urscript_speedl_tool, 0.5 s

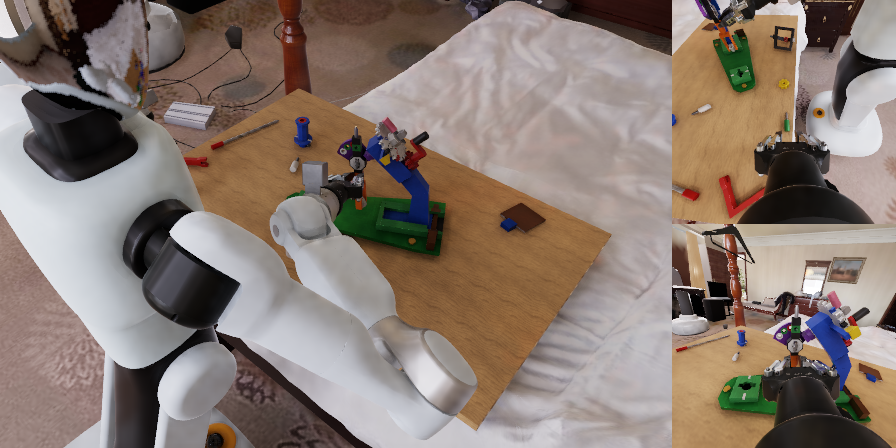R 49 764 938, 37 34 87, 93 -15 -34, 20. L -351 836 963, 42 86 -29, -57 0 -82, 31. Camera 1003, 0 70 72, 100 0 0

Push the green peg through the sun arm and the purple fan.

speedl(in_tool([0.002, 0.019, 0.000, -0.17, 0.04, -0.62]), a=5) # right
rq_move(255) # right
speedl(in_tool([0.000, 0.000, 0.000, 0.00, 0.00, 0.00]), a=5) # left
rq_move(178) # left
